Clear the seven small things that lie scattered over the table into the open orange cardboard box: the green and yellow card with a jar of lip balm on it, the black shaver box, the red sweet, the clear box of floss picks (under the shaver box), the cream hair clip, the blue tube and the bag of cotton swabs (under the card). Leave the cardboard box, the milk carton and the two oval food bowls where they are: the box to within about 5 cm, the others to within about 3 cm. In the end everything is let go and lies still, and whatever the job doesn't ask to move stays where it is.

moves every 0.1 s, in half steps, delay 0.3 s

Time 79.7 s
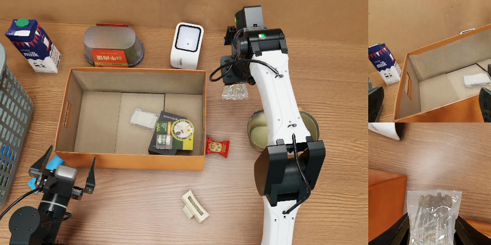C569 R535693356491596525599506513041 L434684303519510598594528479095

R410456481512458499500
R410466477510460497500
R412470477510460497500
R414476477510462497500
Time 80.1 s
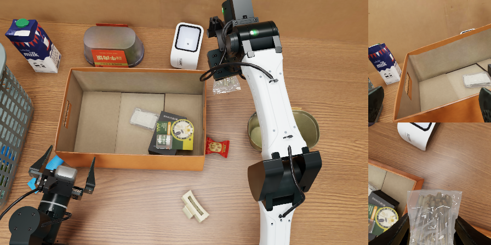C569 R523679355486594532594503533041 L434684303519510598594528479095

R416480477510462497500
R416490479510464497500
R416500479508464497500
R420516476504464496500
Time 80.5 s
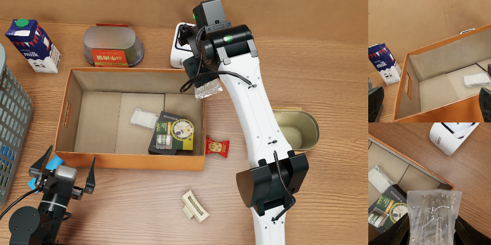C569 R509678351482593531586500551041 L434684303519510598594528479095

R424528476502464496500
R428542480500464494500
R430554479496464494500
R430566483494466494500
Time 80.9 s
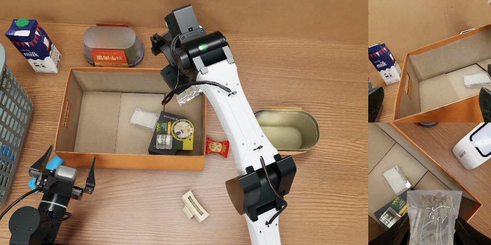C569 R496678348477592532576497565041 L434684303519510598594528479095

R431586485489466493500
R431606487485466491500
R431612489485468493500
R431604493488468495500
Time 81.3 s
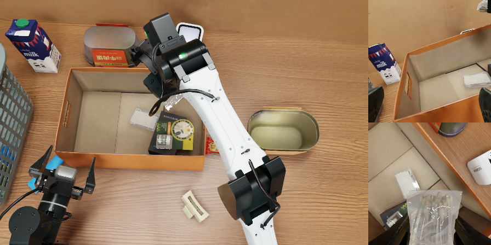C569 R485679345474591531564493576041 L434684303519510598594528479095

R433594493490468497500
R436594497490470497500
R438594497492470497500
R444598496490470497500
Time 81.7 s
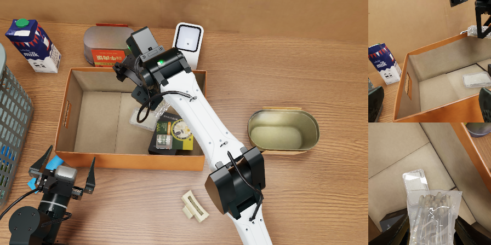C569 R477693343475594523553494585041 L434684303519510598594528479095

R452596496490472497500
R465578495490478497500
R477572490490482497500
R479564492492484497500
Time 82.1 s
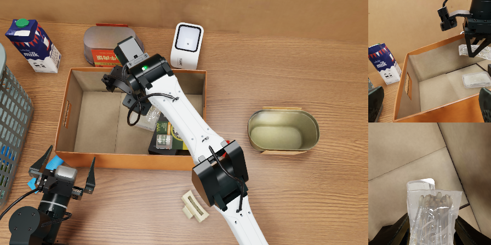C569 R469704344475595518542494591041 L434684303519510598594528479095

R481564491490486497500
R481568489490486497500
R485564487490488497500
R487554487490490499500
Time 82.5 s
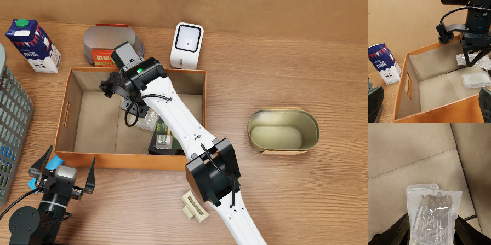C569 R467711344476596514535495593041 L434684303519510598594528479095

R487552487490492499500
R489556487490494499500
R489558487488494499500
R489558485488494499500
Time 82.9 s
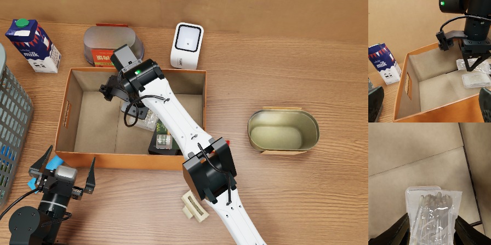C569 R466715344478597512533496594041 L434684303519510598594528479095

R491558485488494499500
R491550485488494499500
R491546485490494499500
R491544485490494499523
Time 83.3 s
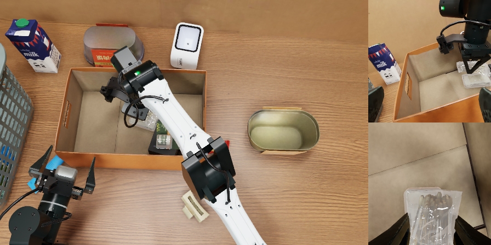C569 R466717344478597511532496595041 L434684303519510598594528479095

R491542485490494499523
R491542485490494501513
R491534487492496501500
R493520491494496500500
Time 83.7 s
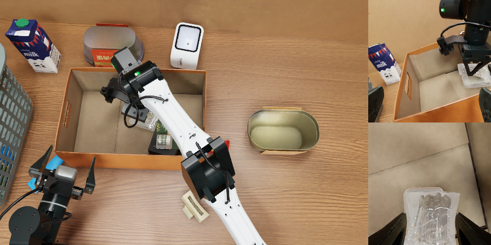C569 R466718343478597511532497595057 L434684303519510598594528479095

R496512494
R498508498
hold
R498488504
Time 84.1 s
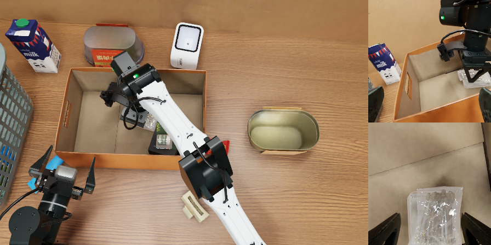C569 R465723342478597507530500595063 L434684303519510598594528479095

R498488504
R500494502
hold
hold
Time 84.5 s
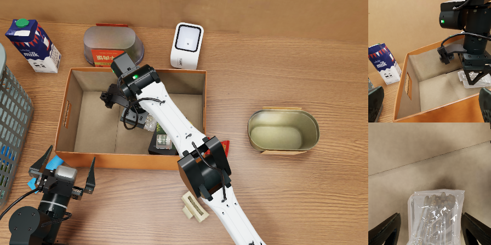C569 R465724341478597506530501596063 L434684303519510598594528479095

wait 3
R498478502504502502500
R496456506508502505500
R504418496508508505500
R511380483511516507500
R521342462511522507500
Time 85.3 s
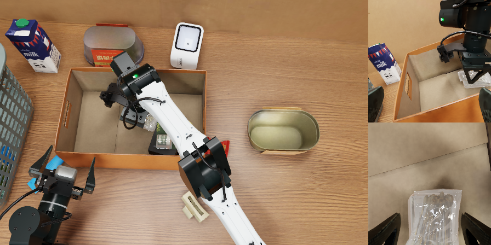C569 R465723342478597506530501596063 L434684303519510598594528479095

R516364473513520507500
R525372460510522505500
R538400445504526500500
R549402430502528498500
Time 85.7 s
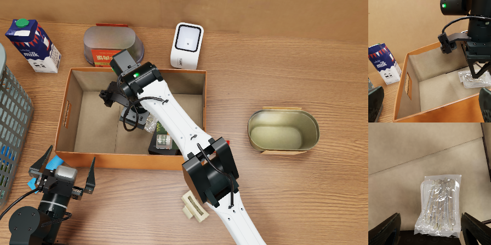C569 R467712337477597507534501594063 L434684303519510598594528479095

R545398434506526500500
R543402438508526501500
R545420438508524499500
R549436434506524500500
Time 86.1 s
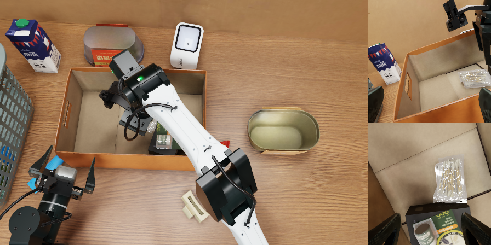C569 R471698328478597509543502590063 L434684303519510598594528479095

R549448432506524498500
R549454434508524499500
R549464432510524499500
R551472432510524497500
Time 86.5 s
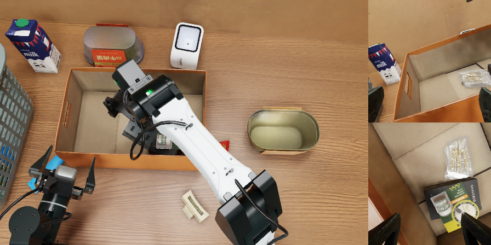C569 R477688316479597510550502586063 L434684303519510598594528479095

R553482430508524497500
R553490434508524497500
R553502434508524499516
R553508436510524499516
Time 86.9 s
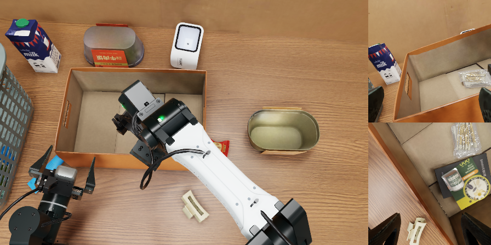C569 R484685303481597512557501582063 L434684303519510598594528479095

R553518440508524499508
R554526444506524500500
R554536450506524500500
R554542452504524500500
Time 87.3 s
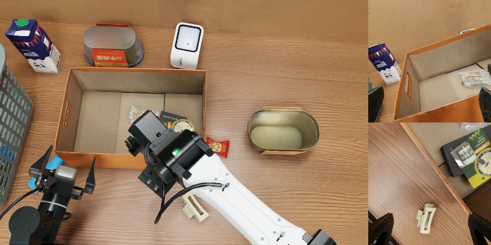C569 R490687291483597515563500577079 L434684303519510598594528479095

R552544454504522500500
R551546456504522500500
R538530473504518500500
R534528477504516500500
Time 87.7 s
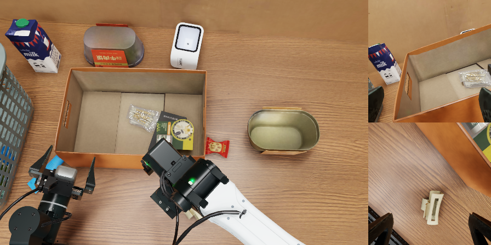C569 R498695282484597515570500572079 L434684303519510598594528479095

R533528481506514502500
R536530477506514500500
R527520486506512500500
R523516490506512500500
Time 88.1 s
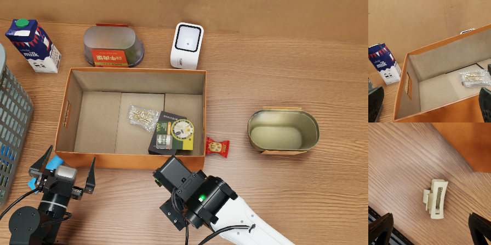C569 R502701276485598515574501567079 L434684303519510598594528479095

R521516492506510502500
R523516490506510500500
R521512492506508500500
R519512492506508500500
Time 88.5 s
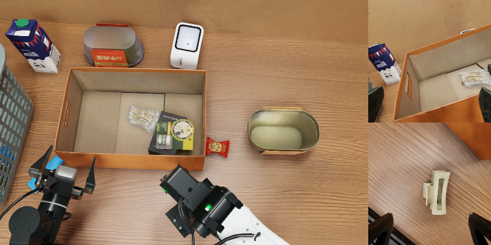C569 R505705272485598515576502565079 L434684303519510598594528479095

R518512495508508501500
R520512494508508501500
R520510496506508500500
R516506499506508500500
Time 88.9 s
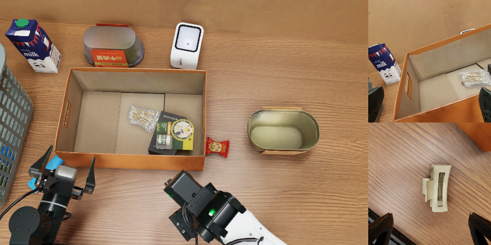C569 R507708270485598515577502563079 L434684303519510598594528479095

R512502503506506500500
R510500503508506499500
R510500503508506499500
R510500503508506499500
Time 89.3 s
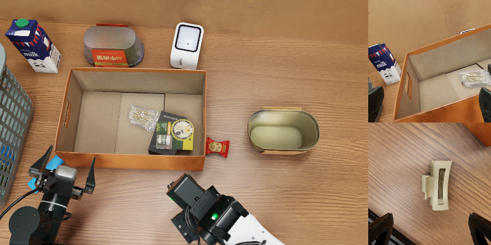C569 R508709269485598515578503562079 L434684303519510598594528479095

R510500505506504500500
R506502504
R504502502
hold
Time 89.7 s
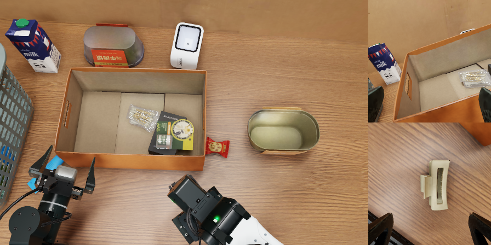C569 R509709269485597517579502561079 L434684303519510598594528479095

hold
hold
hold
R495514508494502496500
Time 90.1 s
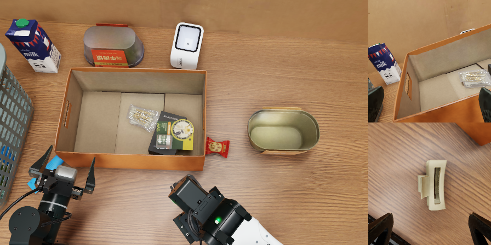C569 R510709270485597518580501561079 L434684303519510598594528479095

R487530519487502491500
R484552521487500491500
R482552524492500497500
R485534517
R496538504492498499500
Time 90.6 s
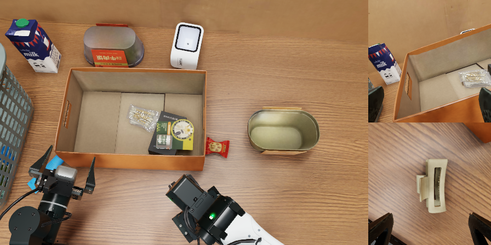C569 R509714270489598515580499560079 L434684303519510598594528479095

R500542500492498497500
R502544498492498497500
R504538498494498496500
R504528496494498498500
